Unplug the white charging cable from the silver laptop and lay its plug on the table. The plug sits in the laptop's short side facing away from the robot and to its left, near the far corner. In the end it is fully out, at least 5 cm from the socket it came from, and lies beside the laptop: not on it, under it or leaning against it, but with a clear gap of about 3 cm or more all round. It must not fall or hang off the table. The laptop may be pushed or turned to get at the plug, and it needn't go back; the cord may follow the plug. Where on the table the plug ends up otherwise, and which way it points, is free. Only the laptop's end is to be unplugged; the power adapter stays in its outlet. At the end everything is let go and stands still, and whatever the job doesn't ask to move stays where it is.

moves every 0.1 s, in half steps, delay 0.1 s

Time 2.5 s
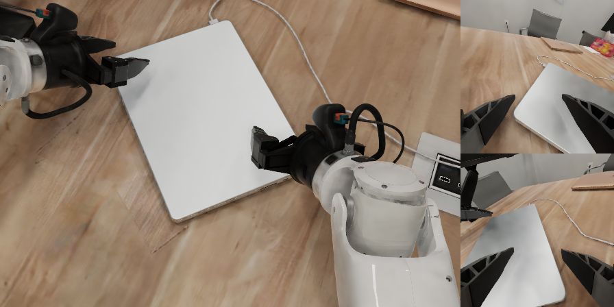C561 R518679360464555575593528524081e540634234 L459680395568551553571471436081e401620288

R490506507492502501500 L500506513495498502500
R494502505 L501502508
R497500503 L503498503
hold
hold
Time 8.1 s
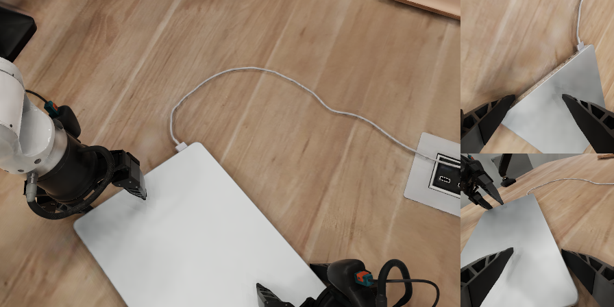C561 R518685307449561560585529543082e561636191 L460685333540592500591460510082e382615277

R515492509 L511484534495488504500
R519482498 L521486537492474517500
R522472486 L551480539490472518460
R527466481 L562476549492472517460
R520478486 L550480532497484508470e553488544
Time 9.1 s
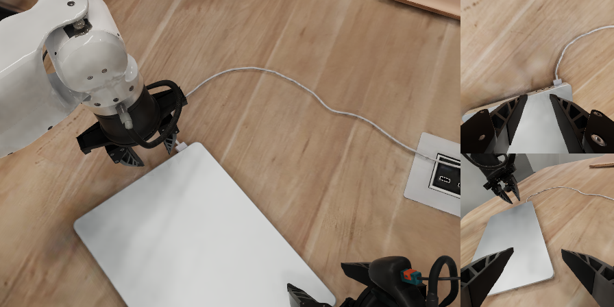C561 R527675303448561559585530544081e567630188 L473681350518598499588484544039e408615294

R517484488e524474489 L537502523495486509500e556464532
R514488492 L524494529499488507500
R506490495 L520494520500492504500
R506490495 L517500512498492505500
R506492495 L513502509497490508500
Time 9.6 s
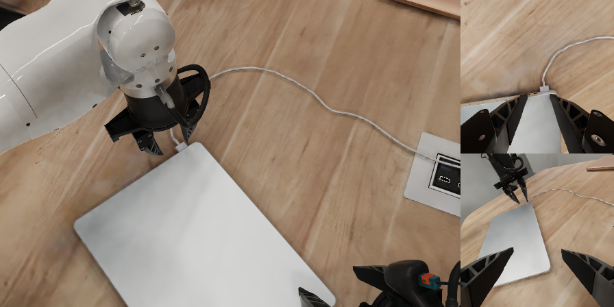C561 R530671302448561559585530544081e570626186 L479682354512599497585491552039e419610299

R506494495 L513504509497490508500e537474514
R506494493 L515502509496490506500e539472513
R506494493e513484494 L510496517497488508500
R504494494e514482496 L512498512498490505500
R503498497 L512500503
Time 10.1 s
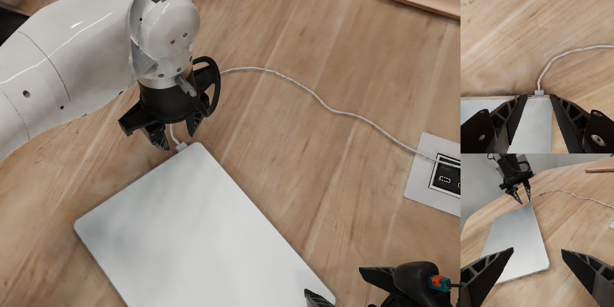C561 R531669300447561559585531544081e572624185 L481683357505600495579499561039e429606301

L504500500
hold
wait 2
L497510499
L495520498
L494526496
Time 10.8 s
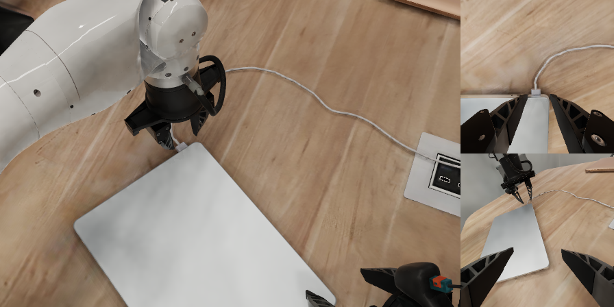C561 R532669300447561559585530544081e573623185 L482684358505600495578499562039e431606301

L496526495
L500520496
L500516496
L500510496
L498508496
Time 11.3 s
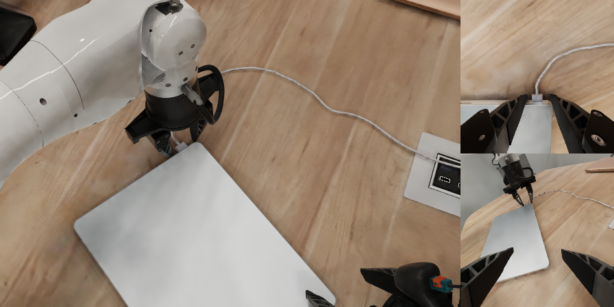C561 R532669300448561559585530544081e573623185 L482688357505600495578499562039e432607301

L499504498498500501469
L499504498498500501469e503492503
L500502500500500500482
L501500502500500500492
L502500499500500500492
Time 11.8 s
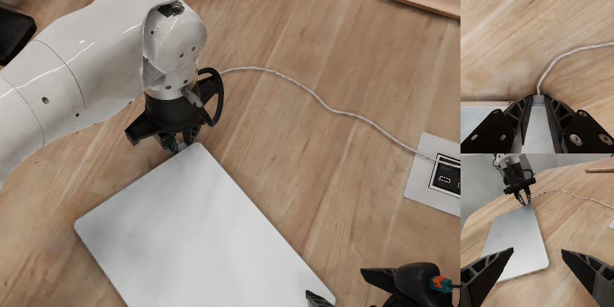C561 R532669300448561559585530544081e573623185 L481689357504600494578500562017e433606301

L502500499500500500492
L498500505
L493498510
L487496519
L479494527
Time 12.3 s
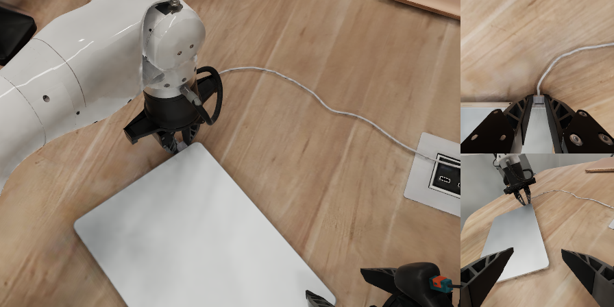C561 R532669300448561559585530544081e573623185 L481689358505600494579500562017e433606301

L469492528
L465492525
L472494520
L472496515
L473500512
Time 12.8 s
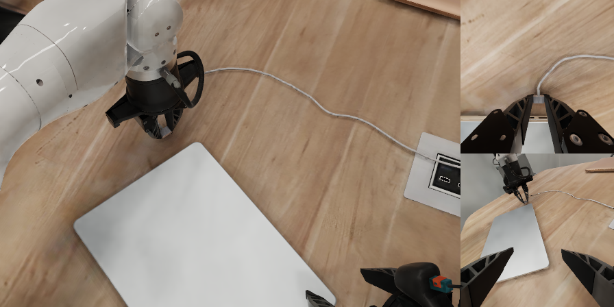C561 R532669300448561559585530544081e573623185 L474688363505600494579500562017e434604302

L473502512
L478500510
L482500508
L487500506
L485502505
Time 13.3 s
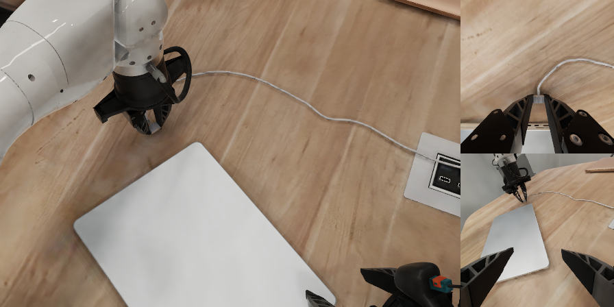C561 R532669300448561559585530544081e573623185 L470688365505600494579500562017e434604302

L485504505
L481508506
L486506504
L494502501
hold
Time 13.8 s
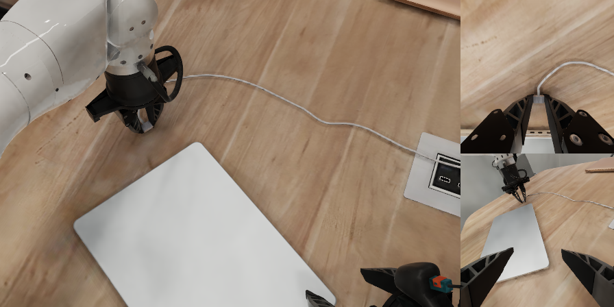C561 R532669300448561559585530544081e573623185 L467689366505600494578500562017e434604302

hold
hold
L500500500500500500520
L500500500500500500520
L500500500500500500514
